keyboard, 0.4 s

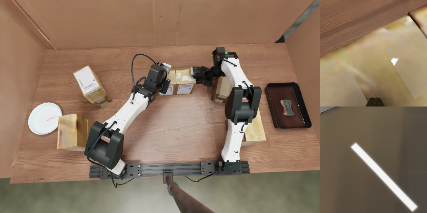R 188 834 424, -56 83 -3, -4 1 100, 0. L 8 751 400, 31 70 64, 90 0 -44, 0. Camera 908, -1 95 32, 100 1 0

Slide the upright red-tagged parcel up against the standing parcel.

R> d25 r12 w5 i1 e3 l1 L> d1 r41 w1 i5 l2
